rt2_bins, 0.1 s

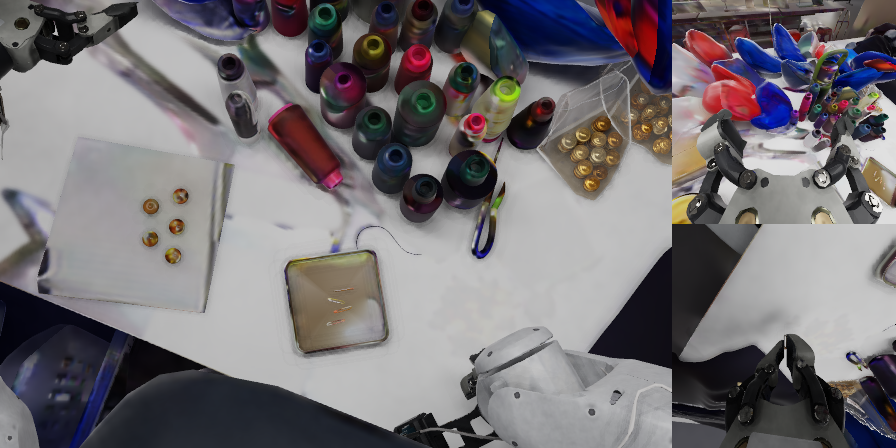R 241 -176 55, -1 -1 -100, 67 75 -1, 2. L 462 336 321, 93 -28 -25, -28 -96 3, 120. Camera 199 -6 1025, 16 6 -98, 34 -94 0

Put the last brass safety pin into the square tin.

0 133 150 128 127 127 122 255 128 128 128 128 128 128 0
